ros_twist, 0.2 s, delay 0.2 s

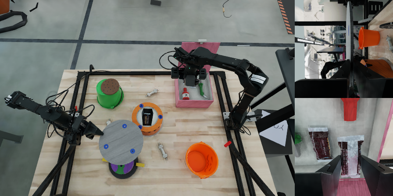R 258 -210 123, 17 -1 -99, 6 100 0, 27. L -90 215 238, -34 -94 0, 0 0 -100, 4. Camera -254 5 919, 44 1 -90, -1 -100 -2

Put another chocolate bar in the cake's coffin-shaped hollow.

right_twist: {linear: {x: -0.001, y: 0.001, z: 0.002}, angular: {x: 0.00, y: 0.00, z: 0.00}}
right_gripper: {position: 0.021}
left_twist: {linear: {x: 0.000, y: 0.000, z: 0.000}, angular: {x: 0.00, y: 0.00, z: 0.00}}
left_gripper: {position: 0.000}
